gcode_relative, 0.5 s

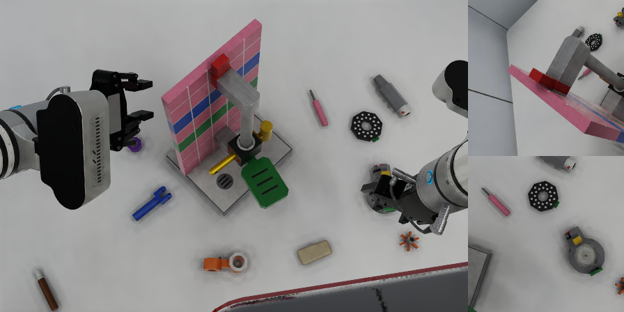R 257 -177 140, 12 8 -99, -57 -81 -13, 30. L 410 118 236, 48 -57 -67, -75 14 -65, 30. Camera 100 55 831, 35 -6 -93, -16 -99 0

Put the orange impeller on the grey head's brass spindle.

T1 G91 G1 X-12.3 Y-15.8 Z-16.9 A-1.2 B2.9 C-5.4 S30.1
T2 G91 G1 X0.0 Y0.0 Z0.0 A0.0 B0.0 C0.0 S30.8
